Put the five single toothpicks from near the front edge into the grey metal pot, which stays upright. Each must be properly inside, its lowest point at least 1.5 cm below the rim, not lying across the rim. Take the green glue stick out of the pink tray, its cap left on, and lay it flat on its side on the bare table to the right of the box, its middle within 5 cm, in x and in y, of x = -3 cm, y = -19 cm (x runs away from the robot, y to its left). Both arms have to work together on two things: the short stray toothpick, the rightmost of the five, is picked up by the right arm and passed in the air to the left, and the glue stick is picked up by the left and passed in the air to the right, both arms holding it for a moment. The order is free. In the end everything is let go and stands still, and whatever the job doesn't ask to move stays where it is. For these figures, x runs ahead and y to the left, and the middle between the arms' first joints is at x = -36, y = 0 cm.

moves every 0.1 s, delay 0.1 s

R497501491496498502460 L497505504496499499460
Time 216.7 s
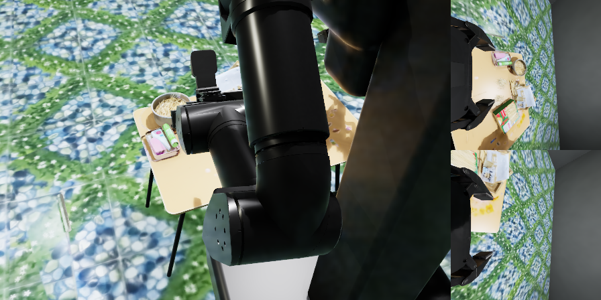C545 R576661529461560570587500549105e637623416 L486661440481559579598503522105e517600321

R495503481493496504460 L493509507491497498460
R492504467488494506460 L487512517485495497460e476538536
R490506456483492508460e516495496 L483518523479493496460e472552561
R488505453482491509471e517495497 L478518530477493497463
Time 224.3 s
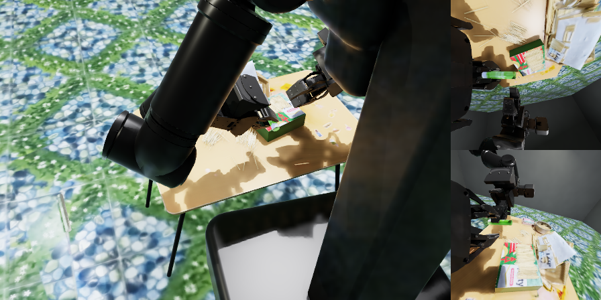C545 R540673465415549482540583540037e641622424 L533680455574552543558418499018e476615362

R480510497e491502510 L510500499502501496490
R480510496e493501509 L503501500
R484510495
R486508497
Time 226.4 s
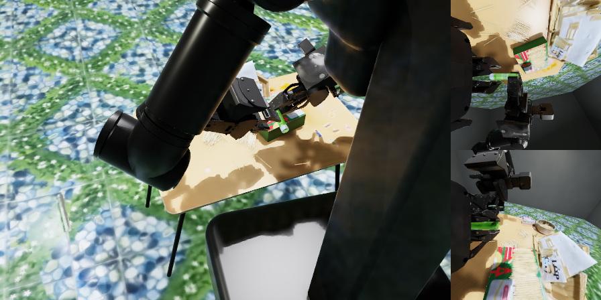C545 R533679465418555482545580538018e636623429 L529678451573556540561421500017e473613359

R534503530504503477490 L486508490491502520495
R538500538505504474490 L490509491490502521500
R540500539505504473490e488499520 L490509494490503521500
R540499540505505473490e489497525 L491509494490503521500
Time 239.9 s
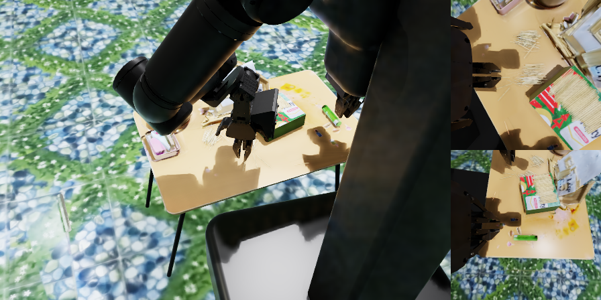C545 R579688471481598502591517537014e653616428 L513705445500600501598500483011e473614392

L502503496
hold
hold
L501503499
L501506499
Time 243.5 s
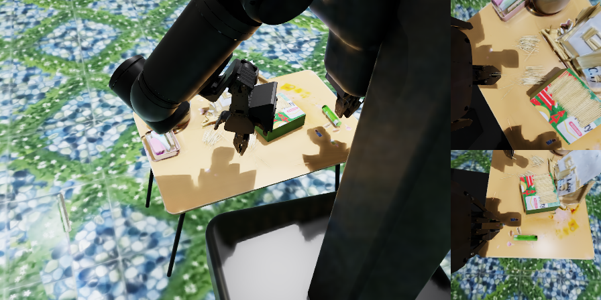C545 R579688471481598502591517537014e653616428 L510698447501600500598499483001e471613392

L493494506
L498498503
hold
hold
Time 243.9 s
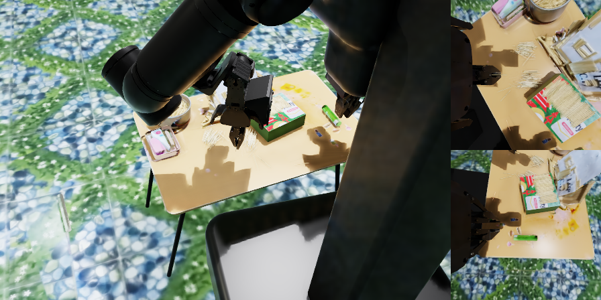C545 R579688471481598502591517537014e653616428 L508695449500600500598500482001e468609394

hold
L492498508501500499500
L485497514503500499500
L470495526506499500500
L464494533507500499500
L458492538508500500500
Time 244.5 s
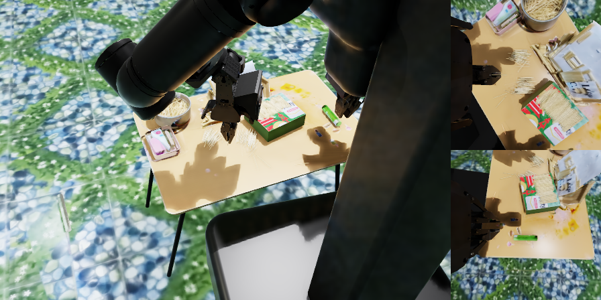C545 R579688471481598502591517537014e653616428 L499694458503600507598498482001e464606396

L459492538508499500500
L460493537507499500500
L459494537507500500500
L458493537508500499500
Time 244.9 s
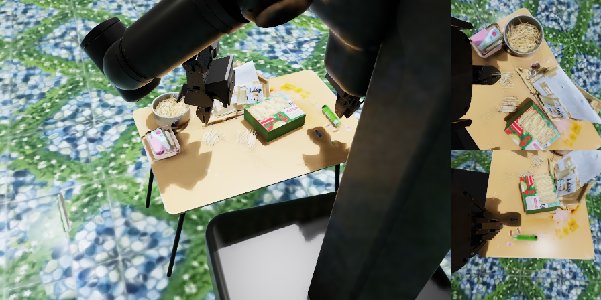C545 R579688471481598502591517537014e653616428 L485692471504599516598499482001e460600400

L458493536508499499500
L461497534507499500500
L464500532506499500500
L474510522504500500500
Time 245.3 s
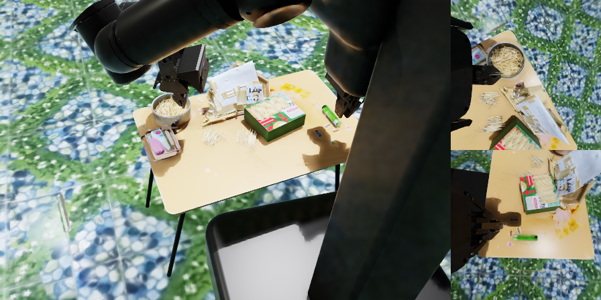C545 R579688471481598502591517537014e653616428 L469690486506596527598499482001e457595404

L482519514
L492523505
L495519503
L497510502
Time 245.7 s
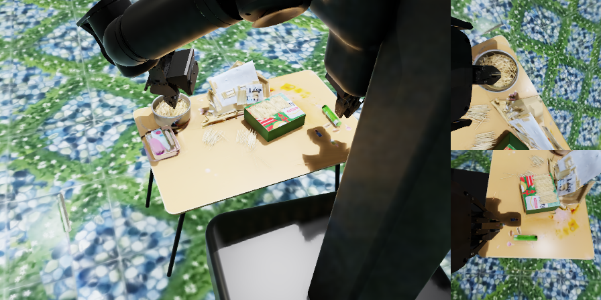C545 R579688471481598502591517537014e653616428 L463698491506595530598499482001e460596409

L499503501
hold
hold
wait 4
L500499500501500500514
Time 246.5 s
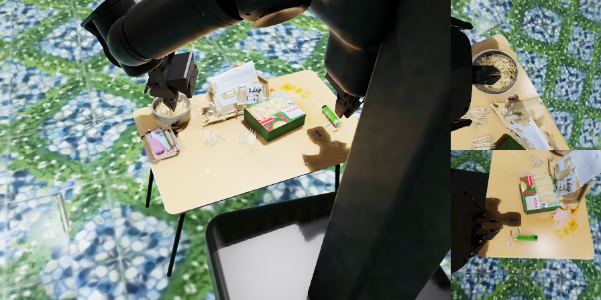C545 R579688471481598502591517537014e653616428 L463699492506595529598500482001e461596410

L500498500501500500511
L500490498500499500508
L501481498
L511479493499496499500
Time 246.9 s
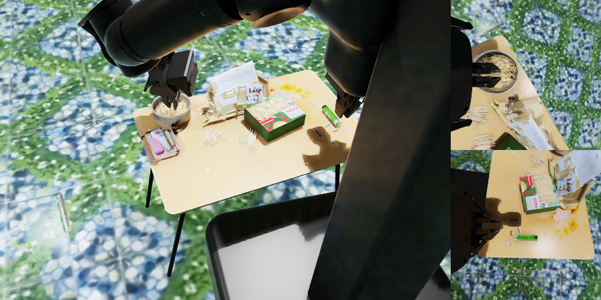C545 R579688471481598502591517537014e653616428 L463696491505595530599500483011e460596409

L521480487498492499500
L539492474495487498500
L550500466493482497500
L558505461493481496500
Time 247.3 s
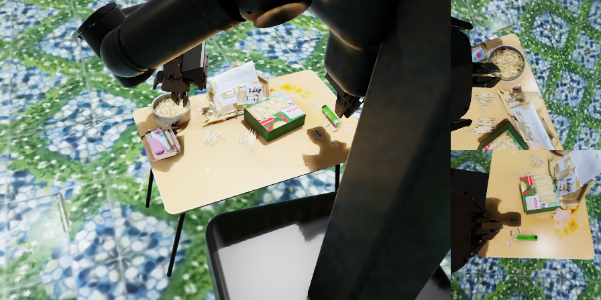C545 R579688471481598502591517537014e653616428 L473690484501597525600500499011e460599403

L557505461493480496500e531540466
L557506460493479496500e537539464
L557506460493479495500
L556505459492479496500
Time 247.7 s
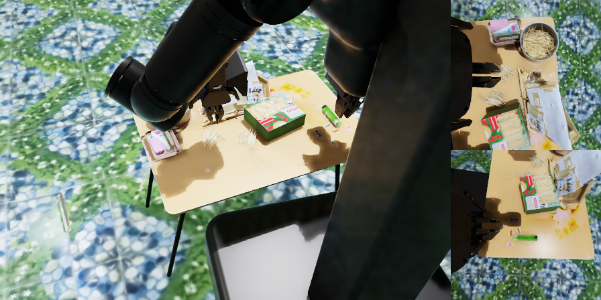C545 R579688471481598502591517537014e653616428 L498693466498599513594497533011e474615388

L556505459492479497500
L554508461493482497500
L549512464494484497500
L537518472496489498500
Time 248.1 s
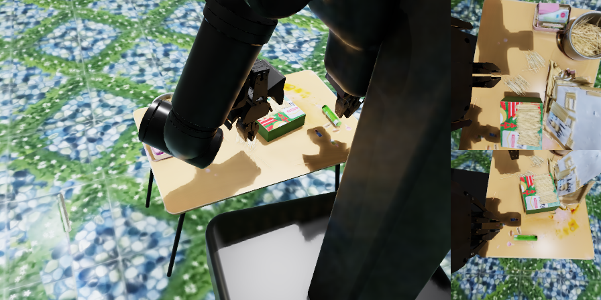C545 R579688471481598502591517537014e653616428 L519696451499600502581499559011e488622376

L530523477498494499500
L518522484
L513519488e502500499
L505510494e497499502
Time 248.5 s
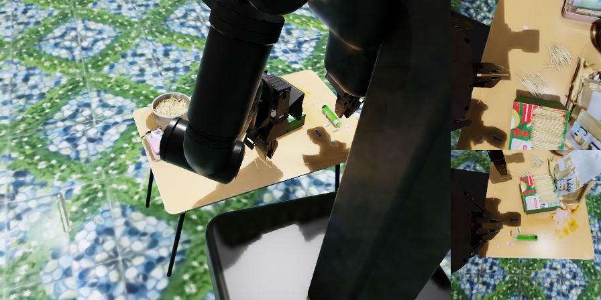C545 R579688471481598502591517537014e653616428 L528704445500600501578499563011e494624371

L500503497
hold
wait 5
L501502500
L501505499
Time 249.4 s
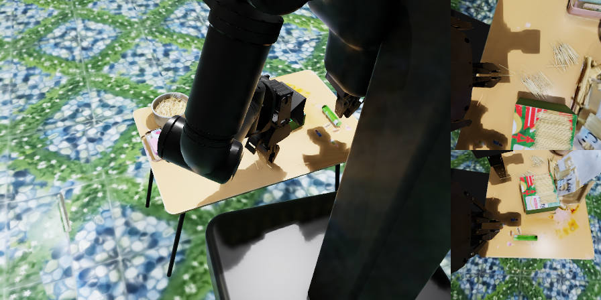C545 R579688471481598502591517537014e653616428 L528705444500600501578500563011e494624372

L500506498499500499500
L501506499
L500506500
L500504500
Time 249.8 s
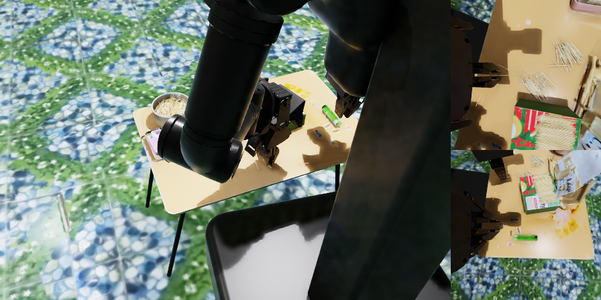C545 R579688471481598502591517537014e653616428 L528708444501600500578499563011e493624372

L501503500
L501502501e495499504
Le494499504
L499502499
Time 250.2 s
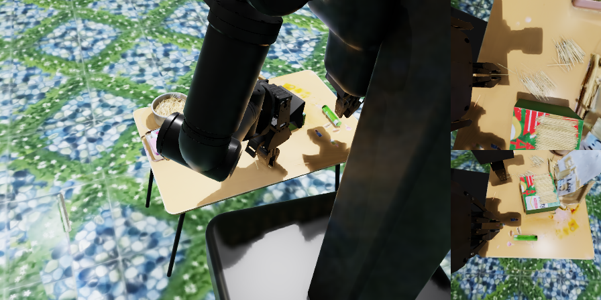C545 R579688471481598502591517537014e653616428 L528709444501600500578499563011e493624373

L501502499
L500502499
hold
L500502500
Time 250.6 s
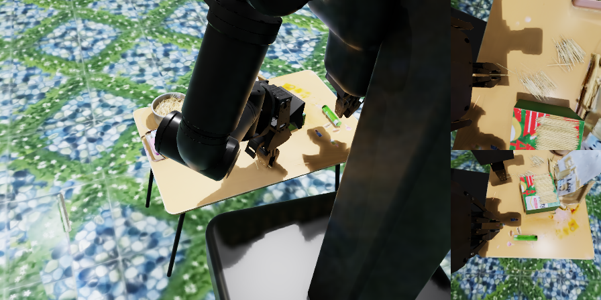C545 R579688471481598502591517537014e653616428 L528709444501600500578499563011e492624373

L500502500
L500503499
L500500500
hold
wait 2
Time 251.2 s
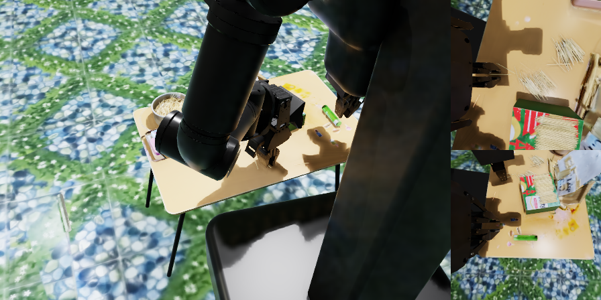C545 R579688471481598502591517537014e653616428 L528709444501600500578499563011e492624374

L500501500500500500495
L500501500500500500495
hold
L500502499
L500502499500500500496
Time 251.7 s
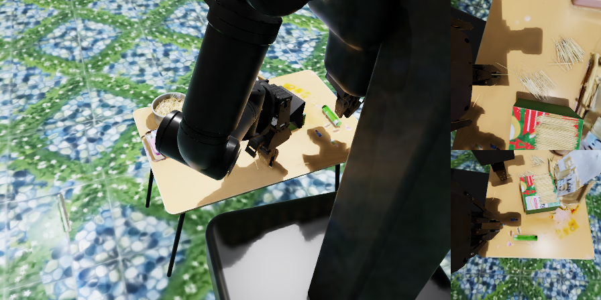C545 R579688471481598502591517537014e653616428 L529709444501600500578499563003e493624374

hold
L499502499
L499502499
L499502498
L499502498
L499502498
L499497498
L499493498
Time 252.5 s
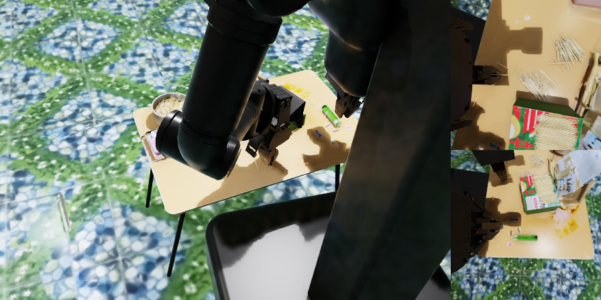C545 R579688471481598502591517537014e653616428 L529709444501600500578499563000e492624374

L498483501
L496476503
L491475507
L487476508e484495502
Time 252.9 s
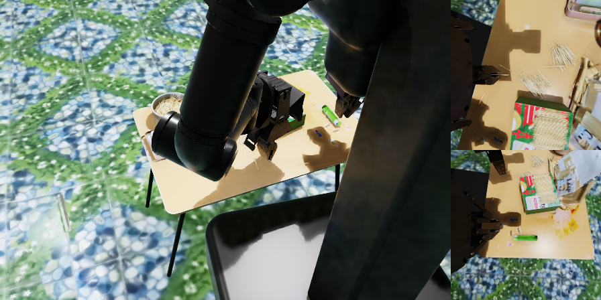C545 R579688471481598502591517537014e653616428 L527701445501600499578500563000e490623373

L486482509e483495505
L489487509
L496494504
L498497502
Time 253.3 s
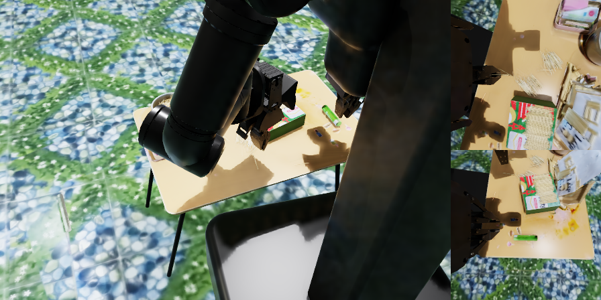C545 R579688471481598502591517537014e653616428 L523696447501600500578499563000e486622374

hold
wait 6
L492499506501502501500
L483499512502503501500
L469498521504505502500
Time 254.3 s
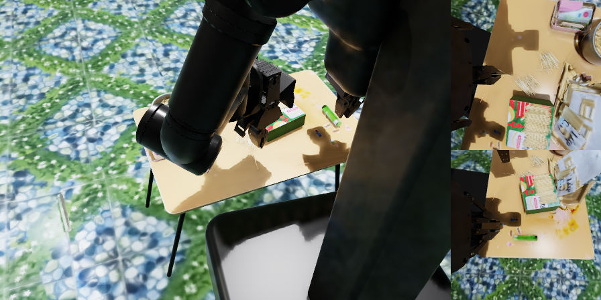C545 R579688471481598502591517537014e653616428 L520695450501600502580499561000e483620376

L459496527506507503500
L454495531506507504500
L454495531506507504500
L454495531506508504500
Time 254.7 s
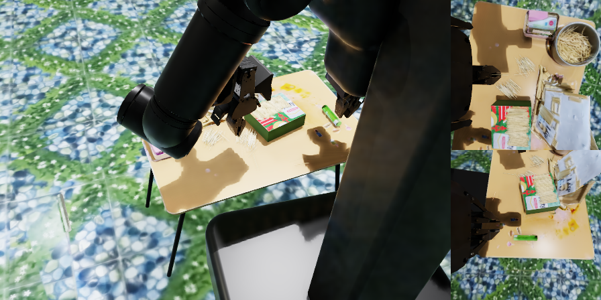C545 R579688471481598502591517537014e653616428 L503693461497599511586497551000e475616383

L453496531506508504500
L453496531506507504500
L454496529505507504500
L454495529505508504500
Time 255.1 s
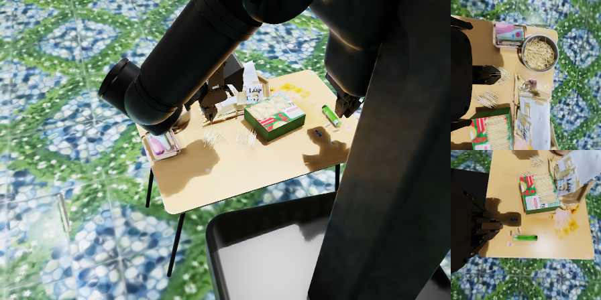C545 R579688471481598502591517537014e653616428 L486692473495598519591497542000e468611390

L454495530505508504500
L456498528505507504500
L459501526505506504500
L470512517502504503500
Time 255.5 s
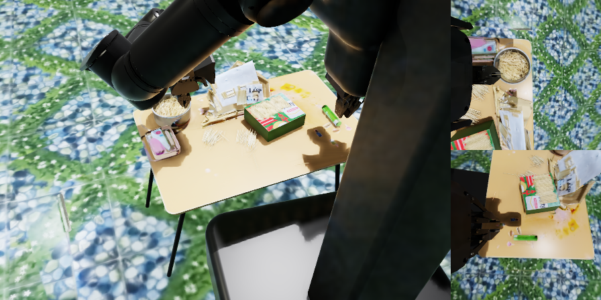C545 R579688471481598502591517537014e653616428 L467690487493595529596498529000e463604399

L480521510501502502500
L492523504
L496521501
L499512501
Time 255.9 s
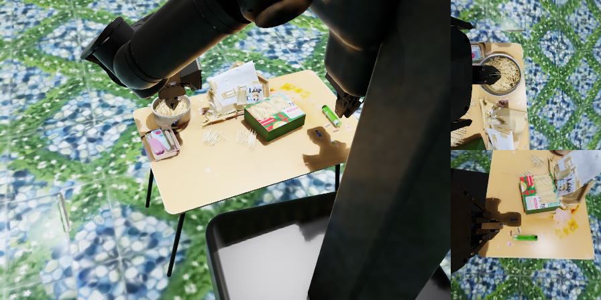C545 R579688471481598502591517537014e653616428 L461698490492595531596499528000e463602404

L500504500
hold
hold
hold
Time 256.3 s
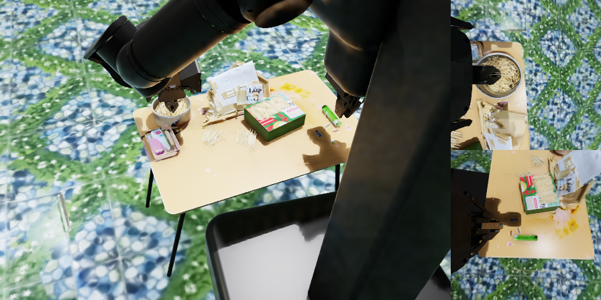C545 R579688471481598502591517537014e653616428 L461699490492595530596500528000e464603405

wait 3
L500500500500500500514
L500499500500500500512
L500490500500500500509
L500482500
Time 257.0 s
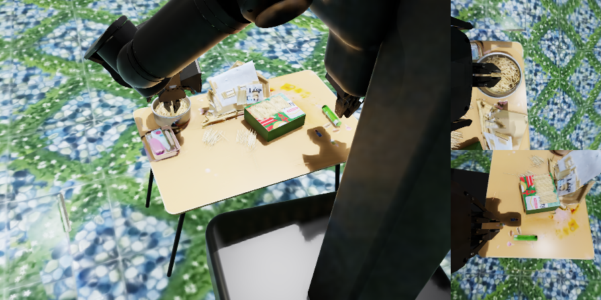C545 R579688471481598502591517537014e653616428 L461698490492595530596500528011e464603404

L507478494499501500500
L516478488497501499500
L533489477495502498500
L542499470494502498500
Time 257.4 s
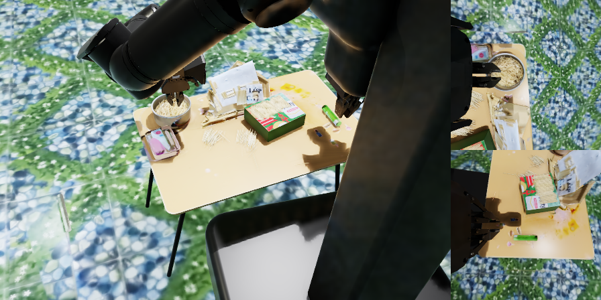C545 R579688471481598502591517537014e653616428 L467690485492596526596501527011e462603400

L551507462492503497500
L553506462492503497500
L555505463492503497500e519521482
L554505462492503497500e522521482
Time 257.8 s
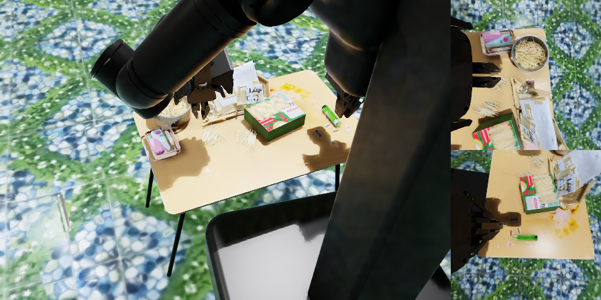C545 R579688471481598502591517537014e653616428 L485692472495599516597501524011e466608394

L554505462493503497500
L552505462492503498500
L549510465493502497500
L544514468494502497500
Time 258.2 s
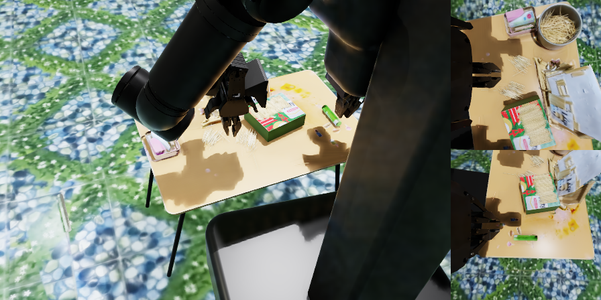C545 R579688471481598502591517537014e653616428 L509695455499600504598500520011e475616387

L532520474496501499500
L527524481
L517521486
L511517489498501499500
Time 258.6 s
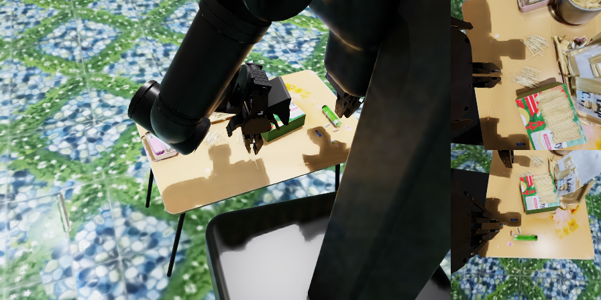C545 R579688471481598502591517537014e653616428 L519702448500600502598500519011e480619385

L504509494
L501503497
hold
hold
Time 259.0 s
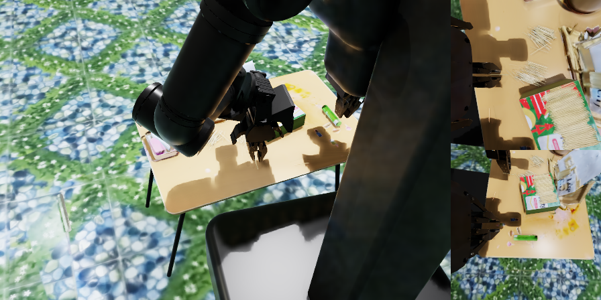C545 R579688471481598502591517537014e653616428 L521705446501600500598499519011e482620384

L500503499
L500506499
L500506499
L500505500
L500505500
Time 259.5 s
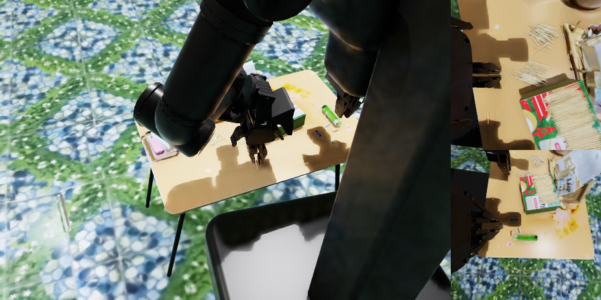C545 R579688471481598502591517537014e653616428 L521707446501600500598499519011e482620384

L500504500
L500503500
hold
L500501501
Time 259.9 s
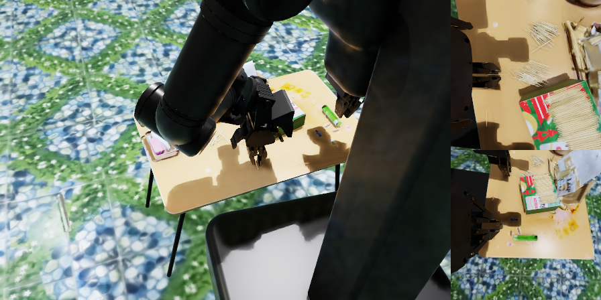C545 R579688471481598502591517537014e653616428 L521709445501600500598500519011e482620385

L500501501
L499501501
L499501500
L500500500
